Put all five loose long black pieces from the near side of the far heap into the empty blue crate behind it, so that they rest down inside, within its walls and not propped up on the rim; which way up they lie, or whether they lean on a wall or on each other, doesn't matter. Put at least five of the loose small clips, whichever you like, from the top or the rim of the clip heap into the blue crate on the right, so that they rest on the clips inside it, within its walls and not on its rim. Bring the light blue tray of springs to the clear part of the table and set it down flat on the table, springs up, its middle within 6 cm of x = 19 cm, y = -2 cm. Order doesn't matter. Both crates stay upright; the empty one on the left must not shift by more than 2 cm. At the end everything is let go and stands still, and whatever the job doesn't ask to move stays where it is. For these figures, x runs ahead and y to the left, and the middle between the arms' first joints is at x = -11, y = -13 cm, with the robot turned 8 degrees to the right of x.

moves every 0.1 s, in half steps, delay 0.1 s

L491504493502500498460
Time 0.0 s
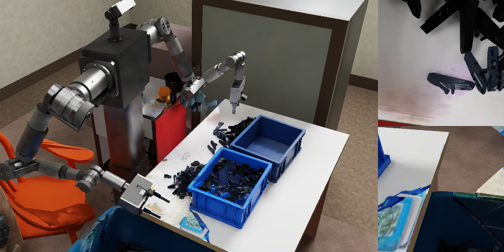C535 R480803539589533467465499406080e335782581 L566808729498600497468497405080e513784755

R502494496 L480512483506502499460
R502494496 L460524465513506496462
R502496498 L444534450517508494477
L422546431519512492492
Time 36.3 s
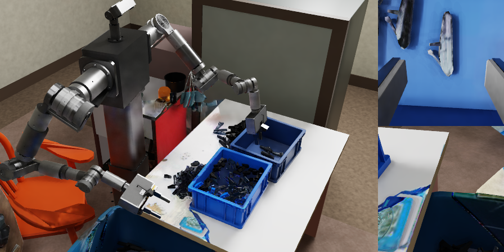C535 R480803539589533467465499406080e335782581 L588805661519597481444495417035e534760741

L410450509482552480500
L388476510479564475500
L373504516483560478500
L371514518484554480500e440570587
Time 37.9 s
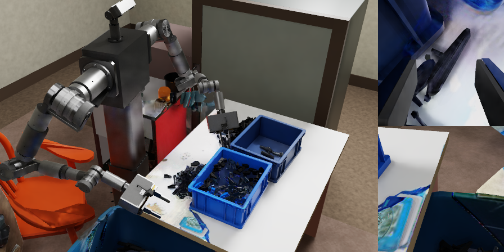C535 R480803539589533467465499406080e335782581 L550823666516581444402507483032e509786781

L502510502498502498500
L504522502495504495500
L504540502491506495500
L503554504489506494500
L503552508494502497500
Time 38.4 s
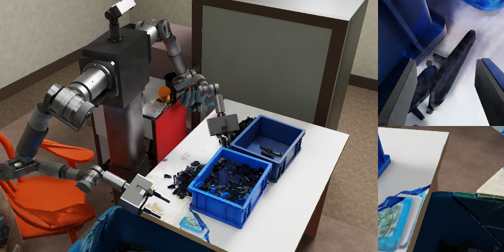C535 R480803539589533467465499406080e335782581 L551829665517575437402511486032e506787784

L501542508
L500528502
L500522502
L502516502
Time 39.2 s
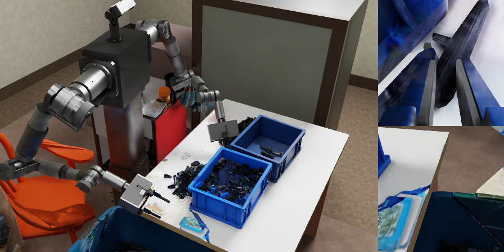C535 R480803539589533467465499406080e335782581 L552835665518574436402512487007e503788786

L500502500500502500526
L500502502500500500512
hold
hold
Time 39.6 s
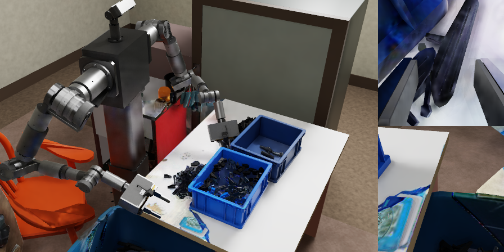C535 R480803539589533467465499406080e335782581 L552836665517574436402512487031e503788786

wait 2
L500500502504498502490
L499500504507496505490
L499498504507496505500
L500496502507496505500
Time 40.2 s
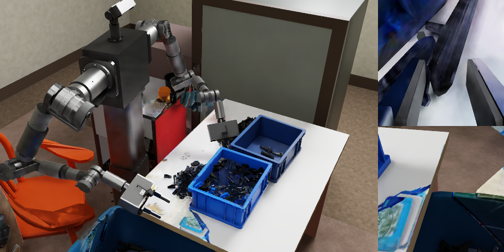C535 R480803539589533467465499406080e335782581 L552837667517578439402510485022e504788785

L500496502507494505500
L500496500504496502500
L500500498
hold
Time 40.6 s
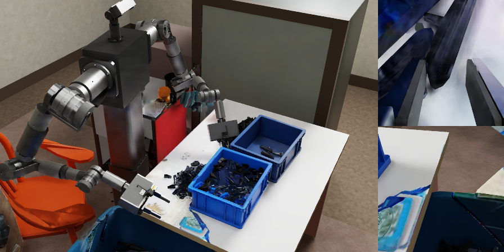C535 R480803539589533467465499406080e335782581 L551837667516580442402508483022e505788783

L500504502
L500504502
hold
L500504500
L500506500
L500506500
L500504500
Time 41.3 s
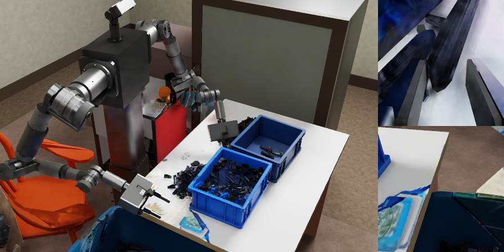C535 R480803539589533467465499406080e335782581 L552837667517580442402508483022e505788783

hold
hold
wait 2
L502500502500500500478
L502500500500500500478
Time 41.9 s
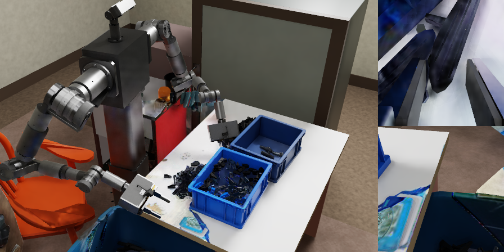C535 R480803539589533467465499406080e335782581 L552837667517580442402508483014e505788783

L500500500500500500487
L500500500500500500487
L500500502500500500487
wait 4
L494488503
L489476509
L484458512
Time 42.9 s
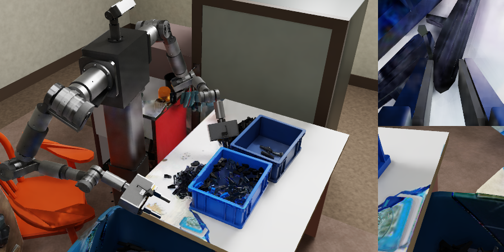C535 R480803539589533467465499406080e335782581 L551835668516580442402508483014e505788784

L480444514
L481414510
L481390508
L492372501
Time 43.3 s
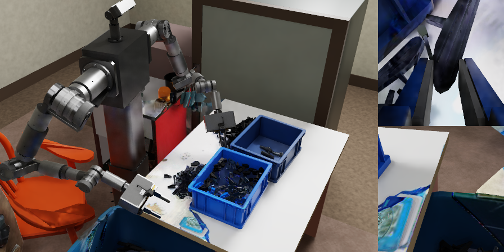C535 R480803539589533467465499406080e335782581 L546819671516580443402507483014e512781786

L501362494
L555386483504490497490
L621418499517484490490
L629452468508478497490e534486410
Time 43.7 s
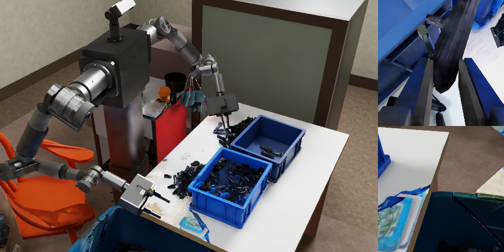C535 R480803539589533467465499406080e335782581 L554797669519583448403507476013e532764783

L636486463508476497490e515506403
L622526459508476501490
L622546463510476501490
L609570470510476501490e495508413
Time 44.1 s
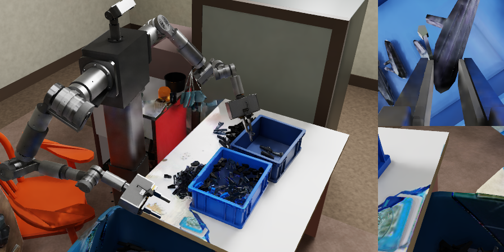C535 R480803539589533467465499406080e335782581 L583802663528587459409510459013e536762765

L597584470510478499490e485516411
L578596472510480503490
L572596477510480503490
L552578485506486501490
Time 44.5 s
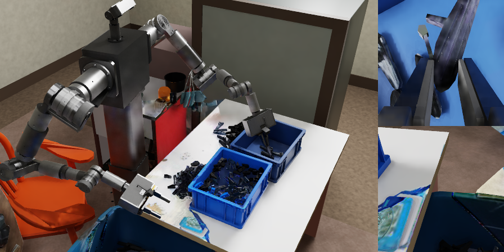C535 R480803539589533467465499406080e335782581 L603822658534589470417514446013e535763750

L528564489504492501490
L513546494
L502534496
L500518500500500500516e489510491
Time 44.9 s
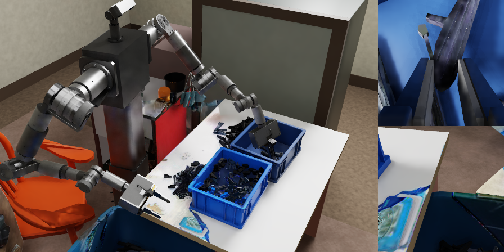C535 R480803539589533467465499406080e335782581 L607831656535590473419514443013e533762742

L500504500500500500516e493508493
L498500498500500500507
hold
hold
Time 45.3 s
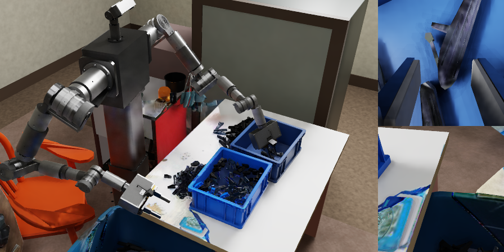C535 R480803539589533467465499406080e335783581 L608832656536589473419515443028e533763741

hold
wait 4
R507506509499498504460 L500486502
R514512516501496508460 L499474504
R535520529502494516471 L491450523501492506500
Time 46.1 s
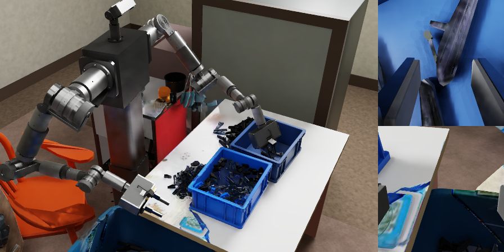C535 R481805540588536468466498406045e339785582 L607830656535590473419515444028e533763742

R551530543501492522486 L480430544505486511500
R566530565503488527495 L474412563506482515500
R572538584504486533500 L467404580506476519500
R557524604505482541500e656550556 L466404590506476517500
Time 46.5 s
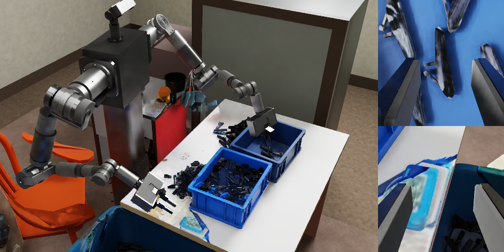C535 R491815553579557476476492403034e359794587 L599813670526595482426508433028e536760748

R537514620506478549500e670536558 L461412596508476519500
R512496625506480549500 L456434605507474521500
R490486624504480547500 L453450613508474519500e497508542
R476480622506478547500 L450474621508474519500e488522549
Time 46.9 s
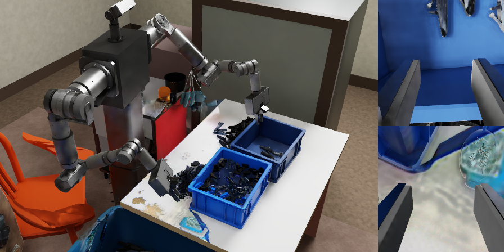C535 R490819578550586489496489401034e390799596 L590798693514599493440502420028e538758757

R462482620506478551500e631488513 L444494618505474521500
R484492621504480547500e622482508 L452502607506478517500
R507502618503478543500 L462502592506484513500
R509522590503482539500 L474502563503492506500
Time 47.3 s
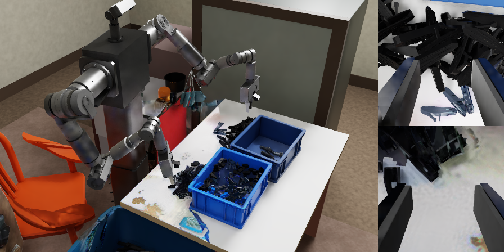C535 R484819603515599497514495401033e413797601 L579797715501600498454499411028e535762766

R508536560504484533500 L485502538
R503534525504492519500e529496480 L492502517
R501524504e504510466 L499500506
R499516492
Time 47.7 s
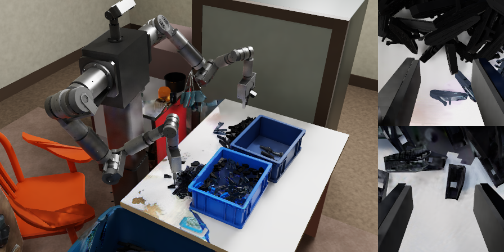C535 R485825611501600501521500402033e422794603 L577797720501600498455499411028e534764771

R499506496
hold
hold
R496510498500502500500
R493518495500506500500
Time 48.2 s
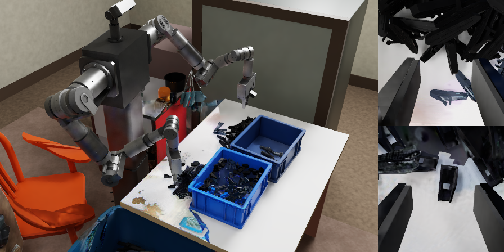C535 R486826611502600500521500402033e421795601 L577797720501600498455499411028e534764771

R485534492500512500500
R483546490500516500500e466516480
R483544494500512502500e476514471
R489534493
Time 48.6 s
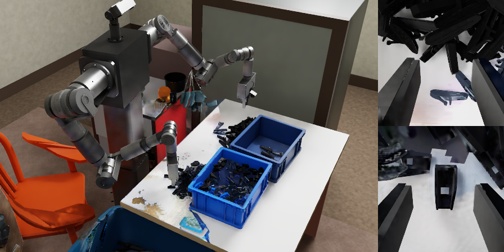C535 R483833609502600500511500401033e416797599 L577797720501600498455499411028e534764771

R492526497
R494522499
R496514499e497504479
R496510499e501504476
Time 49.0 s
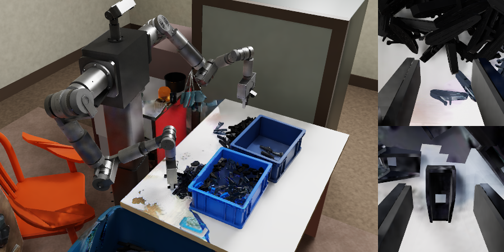C535 R482838610501600501511500401033e413798597 L577797720501600498455499411028e534764771

R501506494498500500467
R500502498500500500467
R500498500500500500489
R500500500500500500489
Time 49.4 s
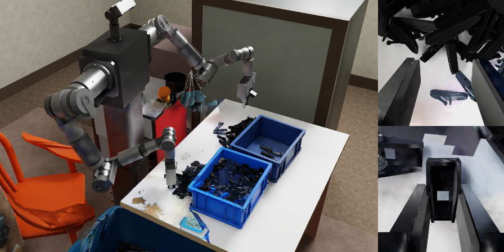C535 R481839609501600500511500401013e414798595 L577797720501600498455499411028e534764771

R500500500500500500489
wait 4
R502486500
R502472500
R510444497500498498490
R517422494501494496490
R530394490499492494490e580476476
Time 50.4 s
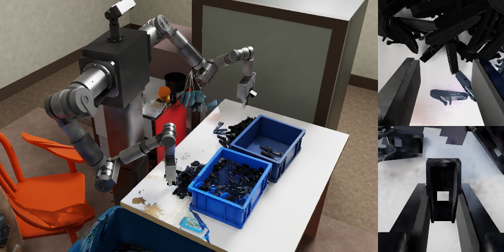C535 R482829608500600499513499401013e421796593 L577797720501600498455499411028e534764771

R536376486499490494490e600464473
R560376475497488490490
R572382473499488490490
R598410462499488492490
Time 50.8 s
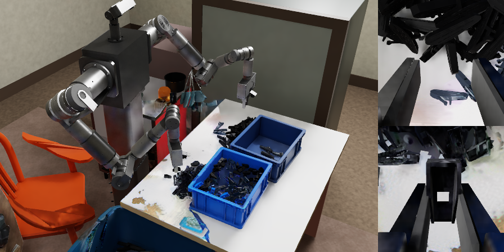C535 R492804604504600499521498402013e440788588 L577797720501600498455499411028e534764771

R619436453497488492490
R624466447499490494490e576442443
R628486446499492494490e564444442
R621506439497492496490
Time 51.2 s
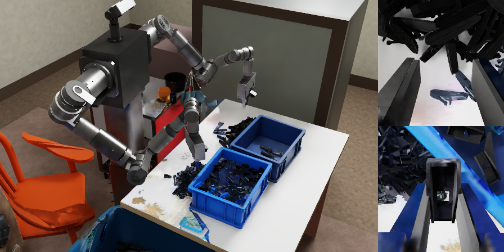C535 R518796595510600500530497405013e456776580 L577797720501600498455499411028e534764771

R620520443499490496490
R597550454499490496490
R575574463499490496490
R545572478500492498490
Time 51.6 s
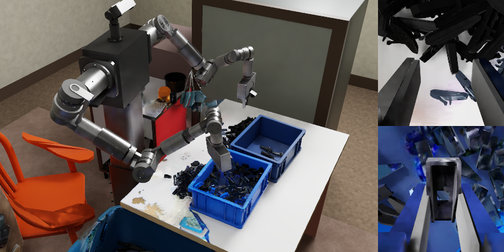C535 R541806585515599500538494408013e463770574 L577797720501600498455499411028e534764771

R520564486
R507548495
R498536498
R498518500500500500520
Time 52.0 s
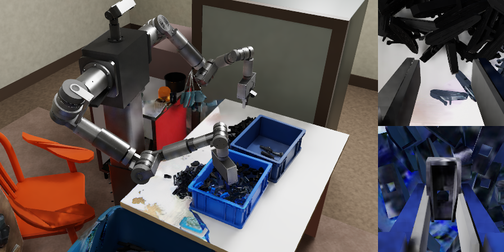C535 R544816583515599500539494408013e462771573 L577797720501600498455499411028e534764771

R498504500500500500520
R500502500500500500508
hold
hold
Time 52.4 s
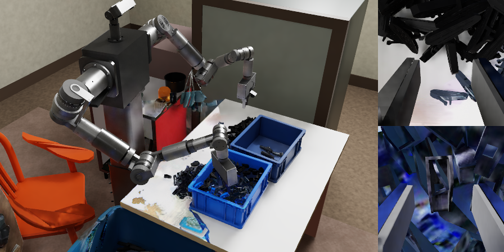C535 R544817583515599500539494408032e461772573 L577797720501600498455499411028e534764771

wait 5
R500488500
R500474500
R502446500500504500500
R502422498500510500500
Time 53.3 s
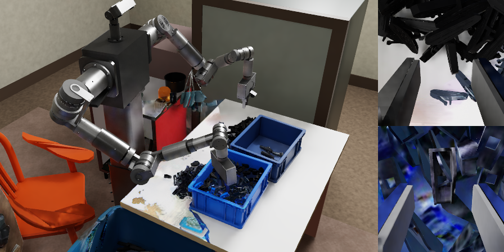C535 R542813583513599500538495408032e462771574 L577797720501600498455499411028e534764771

R473418523502524502500
R444422545501534504500
R421454564501526504500
R403480576502520502500
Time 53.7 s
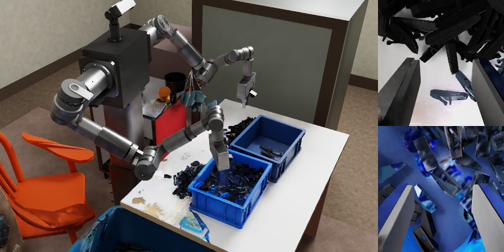C535 R532797590510599498518496402032e463769578 L577797720501600498455499411028e534764771

R395498581503518504500
R395504581503518504500
R395516579501520504500
R395522579501522504500e444542541
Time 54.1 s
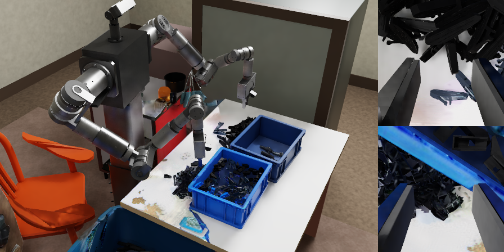C535 R509797606507600497501497400032e453778589 L577797720501600498455499411028e534764771

R399538578503524504500e435546538
R404554568501524504500
R409572565503524506500
R415584562503524506500
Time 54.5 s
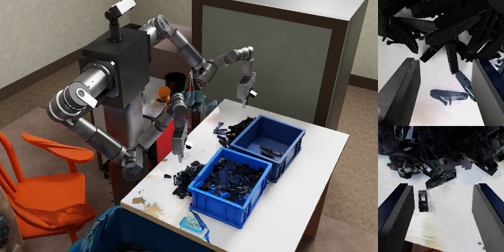C535 R490808621504600498481499402032e438788598 L577797720501600498455499411028e534764771

R434582542503516506500
R452576526503506506500e437530492
R470556510e465522477
R486536498
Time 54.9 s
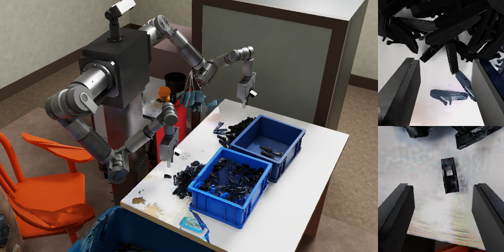C535 R480822628501600500474500404032e424794602 L577797720501600498455499411028e534764771

R496518498
R496506499
hold
hold
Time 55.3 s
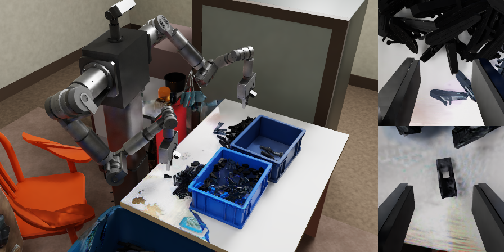C535 R479824628500600500474500404032e422795600 L577797720501600498455499411028e534764771

hold
R498510500500494500500
R494520499500490500500
R488536496498480500500
R486548498498472500500
R486542496500484500500e485512462
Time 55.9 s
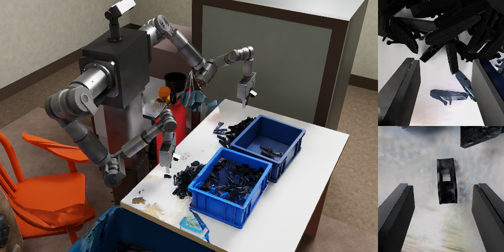C535 R478831628501600499488500401032e419797597 L577797720501600498455499411028e534764771

R489532494500494500500e490508468
R495526493
R496522498
R496516499
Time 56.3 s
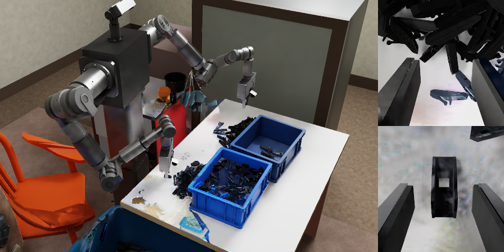C535 R476837628502600500491500400032e416798593 L577797720501600498455499411028e534764771

R498510500
R498504500500500502469e505500491
R498500500500500502469e507500491
R502500498500500500488
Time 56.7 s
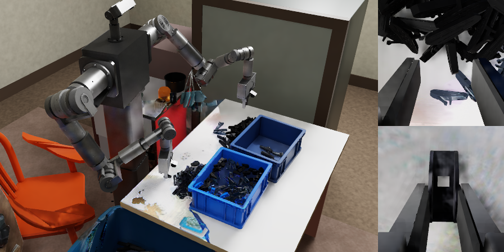C535 R475839628500600500491500400013e416799592 L577797720501600498455499411028e534764771

R502500498500500500488
R500500500500500500488
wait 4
R502488500
R502474498
R517450494500496498490
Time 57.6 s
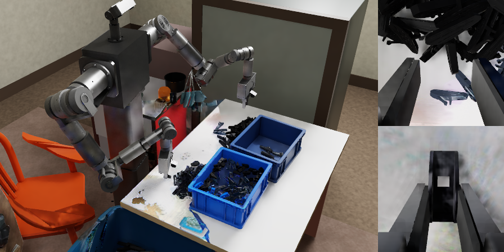C535 R475837627499600499491499400013e419798591 L577797720501600498455499411028e534764771

R530432490499494496490
R549410482499490494490
R561394478501486492490
R572390473499484490490e609448472
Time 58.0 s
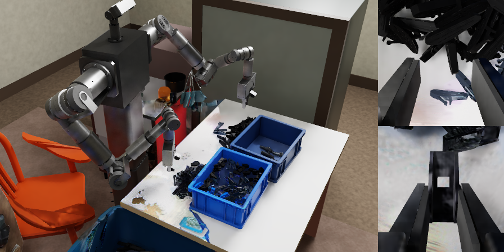C535 R483819623501600499499499400013e432792589 L577797720501600498455499411028e534764771

R579390470499484492490e611438466
R594404458497484492490
R605416455499482490490
R611440452499482492490
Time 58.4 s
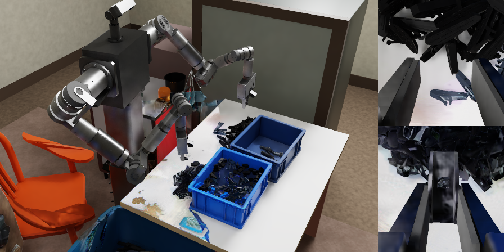C535 R501799616507600499514498401013e452781583 L577797720501600498455499411028e534764771

R620460449499484492490
R620484443497488494490e554444444
R621498441497488494490e547446450
R615518440497486494490
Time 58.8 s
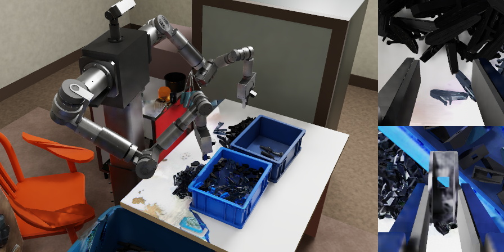C535 R527795605513599500525497403013e464769574 L577797720501600498455499411028e534764771

R610536446499484494490
R584562456499484496490
R563580466499486496490
R535576478498492498490e489516509
